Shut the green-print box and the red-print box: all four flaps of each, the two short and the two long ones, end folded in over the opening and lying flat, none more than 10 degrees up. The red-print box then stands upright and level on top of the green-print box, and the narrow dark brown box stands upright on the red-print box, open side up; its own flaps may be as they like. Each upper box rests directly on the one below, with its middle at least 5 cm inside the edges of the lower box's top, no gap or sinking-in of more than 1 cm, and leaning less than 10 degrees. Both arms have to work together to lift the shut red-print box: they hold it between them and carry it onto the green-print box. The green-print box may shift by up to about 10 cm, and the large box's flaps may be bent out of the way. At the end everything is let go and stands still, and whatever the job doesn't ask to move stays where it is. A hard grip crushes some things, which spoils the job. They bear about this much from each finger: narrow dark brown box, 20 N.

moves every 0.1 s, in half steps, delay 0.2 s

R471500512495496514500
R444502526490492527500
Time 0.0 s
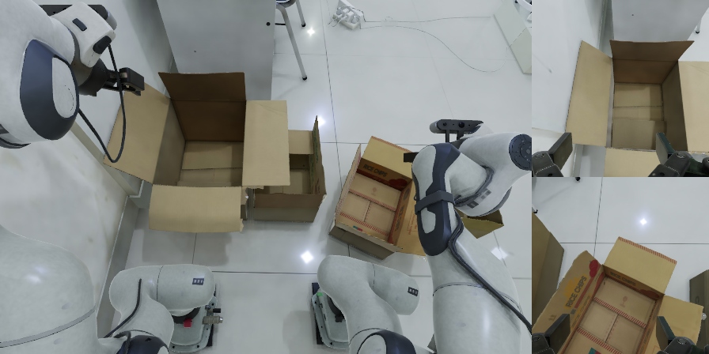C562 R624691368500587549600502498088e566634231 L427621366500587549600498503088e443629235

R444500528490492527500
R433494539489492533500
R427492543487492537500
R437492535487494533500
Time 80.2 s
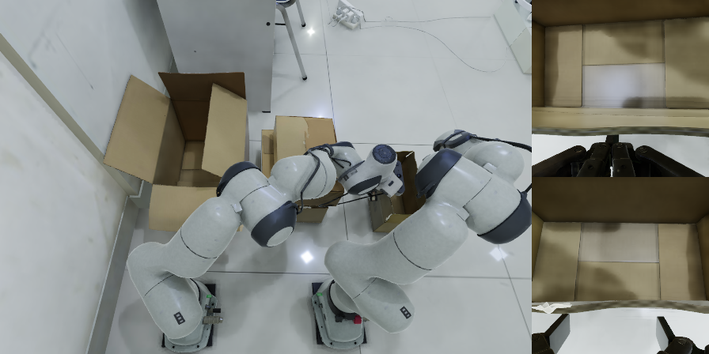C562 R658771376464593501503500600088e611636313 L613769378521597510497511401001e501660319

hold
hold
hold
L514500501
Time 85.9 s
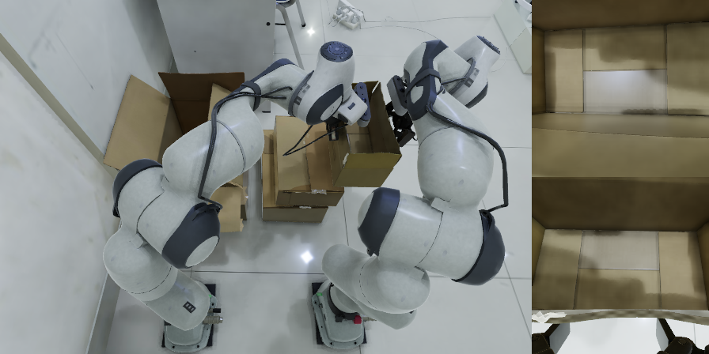C562 R597694391463593497499503600088e572618287 L558693391519598509500509400001e461623298

R355502511505498514500 L466482499504496478500
R353508513505498514500 L462490501504496478500
R351514513505498512500 L460496503504496478500
R363516510505500512500 L472498500504498478500
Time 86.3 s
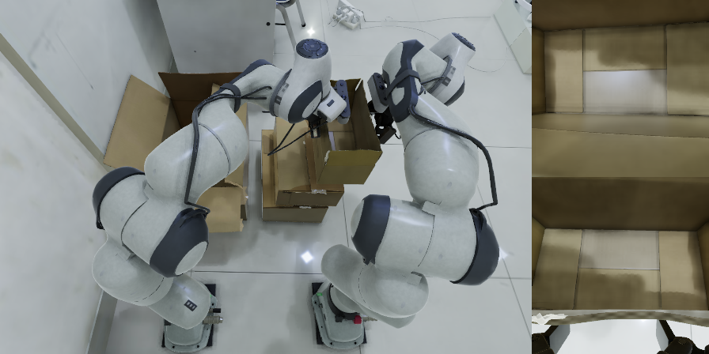C562 R584694394463593497498503600088e569618285 L545693393518598509501509400001e456620293

R363526510505500512500 L474508500503498480500
R369532506505500512500 L480514499503498480500
R377534505505500514500 L486516497503498480500
R392538502505500514500 L502520494503498480500
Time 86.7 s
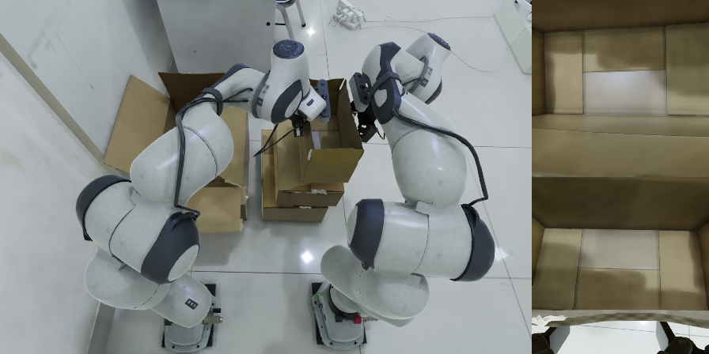C562 R573697396463593496497503600088e567618285 L533696396519598509501509400001e452619290

R406536499505502514500 L517520493503496480500
R418534498505502514500 L529518492503496480500
R424530498505502514500 L535514491503496480500
R428520499505500514500 L539504491503498480500
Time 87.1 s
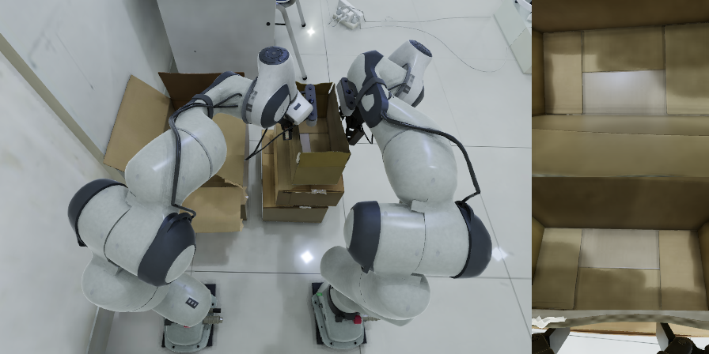C562 R566703397463593497497502600088e566618285 L527702397519598509501509400001e450619289

R430516499505500514500 L541500491503498480500
R432514501505500514500 L543498493505498480500
R434516501505500514500 L543500493505496480500
R434518501505500514500 L543502493503496480500
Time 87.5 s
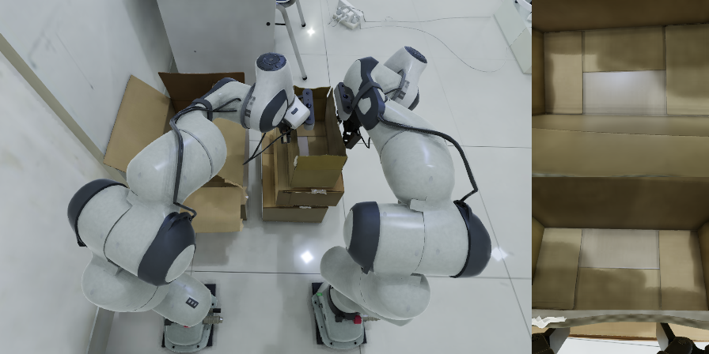C562 R565706397463593497497502600088e566618285 L526705396519598509501509400001e450619289

R434520501505498514500 L543504491503496480500
R432518501505498514500 L543504489503498482500
R432514499505498514500 L541504487501498482500
R430512499503498514500 L541502485501498484500
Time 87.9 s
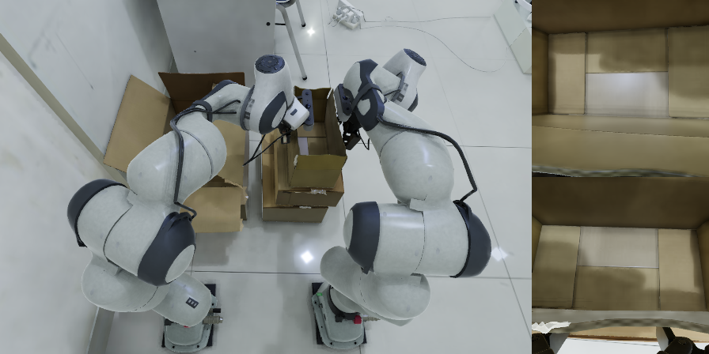C562 R566708397464593498498502600088e566618285 L526706397520597510501510401001e450619289

R430510499503498514500 L541502485501496484500
R430510499503498514500 L541502485501496484500
R430510499503498514500 L541502485501496484500
R430510499503498514500 L541502485501496484500
R430510499503498514500 L541502485501496484500
R454506499503498510500 L523500490501498488500
R478504498501498508500 L507500492501498492500
R502500500502500504500 L490498495500500496500
R526496500500500500500 L474496500500500500500
R553466492 L453458486500500500540
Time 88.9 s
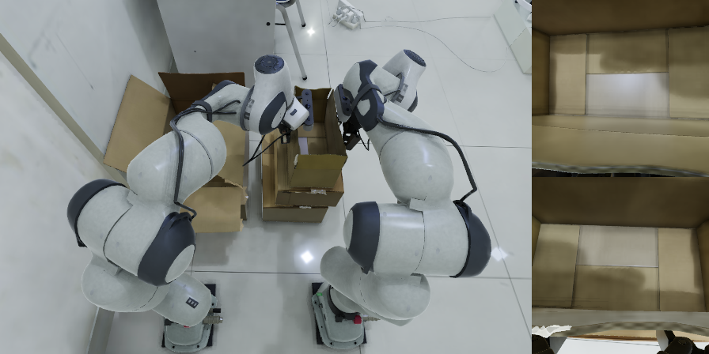C562 R566708397464593498498502600088e566618285 L526706397520597510501510401001e450619288

R577436486 L430420475500498500540
R594408483 L415384462500498500540
R598394481 L405362451502498498540
R569420485506496502500 L427396456502498498540
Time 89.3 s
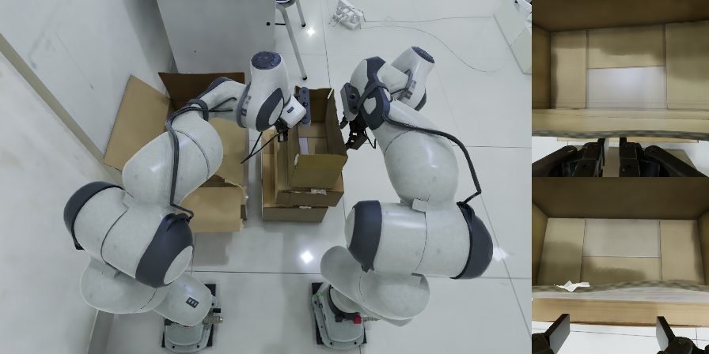C562 R572704396464593496500504600088e567618285 L522702397520598509500510400021e449619286

R539452491506496500500 L450440468502498498540
R512480495506494500500 L473482480500498498538
R498496496504494500500 L485508491500498498527
R496498494504494500500 L488516495498498500515
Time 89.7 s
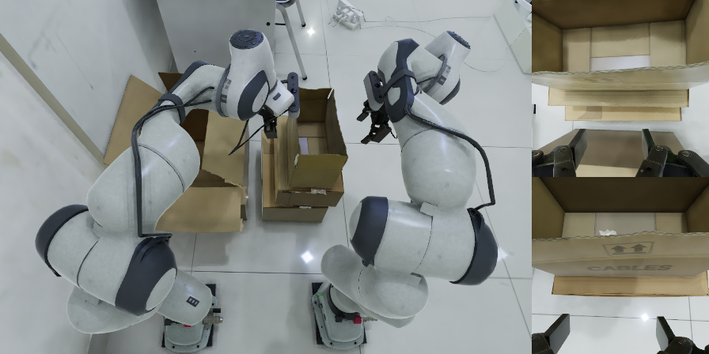C562 R583693394463593497501503600088e569618285 L514685392520597511500511401068e444618277

R498498496504494500500 L490510495
R498498496 L494502500
R498498496 L498496500
R498498496 L500494500
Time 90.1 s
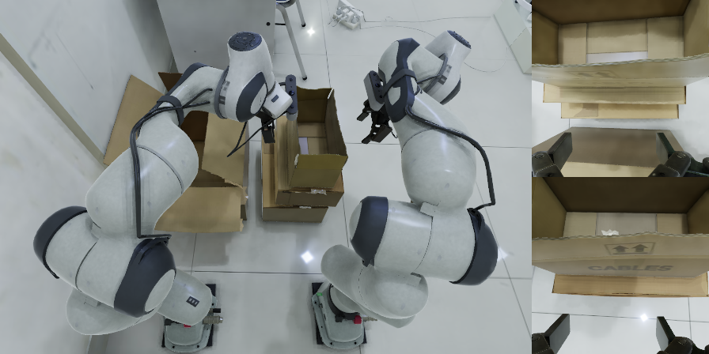C562 R583693394463593497499503600088e568618285 L512687391519598509501509400088e443618277

R498500496 L502494498
R498502496 L502494498
L502496496
L502498496
